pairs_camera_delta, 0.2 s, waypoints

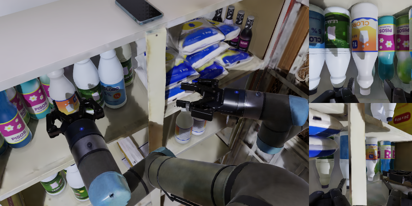R 76 -24 773, -96 -15 23, -26 71 -65, 65. L -231 -6 713, -49 -61 62, -87 36 -33, 55. Camera 712, 0 -67 -74

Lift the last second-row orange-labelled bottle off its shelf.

R: position x=-4 y=-5 z=-15 rotation rx=+0.2 ry=+0.7 rz=+0.9 grip=+1 | L: position x=-2 y=-15 z=-7 rotation rx=-0.1 ry=-1.3 rz=-1.4 grip=+1
